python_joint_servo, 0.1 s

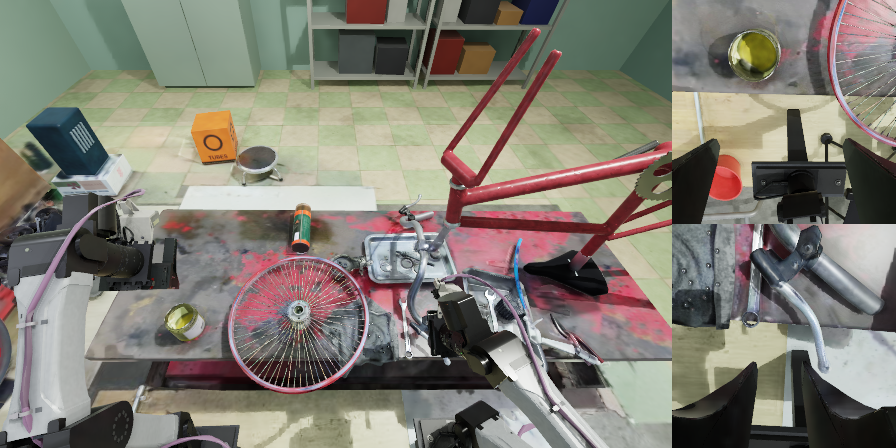R joints 22 50 44 -52 10 16, 191 -274 142, 55 4 -84, 5 -100 -1, 31. L joints 10 85 111 -89 5 9, 269 371 320, 46 0 -89, 0 -100 0, 87. Camera -51 -5 881, 65 -3 -76, -3 -100 1
right.servo_j([0.384, 0.868, 0.764, -0.912, 0.169, 0.285])
right.gripper.move(0.031)
left.servo_j([0.181, 1.486, 1.931, -1.545, 0.085, 0.156])
left.gripper.move(0.087)

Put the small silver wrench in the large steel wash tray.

right.servo_j([0.685, 1.024, 0.749, -0.882, 0.371, 0.674])
